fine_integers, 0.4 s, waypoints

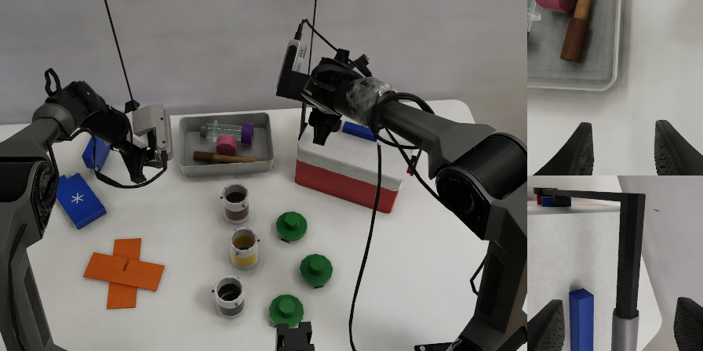R 450 -160 215, 59 -21 -78, 71 -34 62, 58. L 438 168 118, 19 -45 -88, -98 -7 -18, 31. Camera -211 34 919, 58 -6 -81, -10 -99 0
44956,-15967,21537,21434,13892,5467,5785,43823,16828,11793,20540,-20015,6829,3132

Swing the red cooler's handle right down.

42119,-21268,22199,20709,12332,5078,5858,43850,16828,11818,20543,-20005,6833,3166
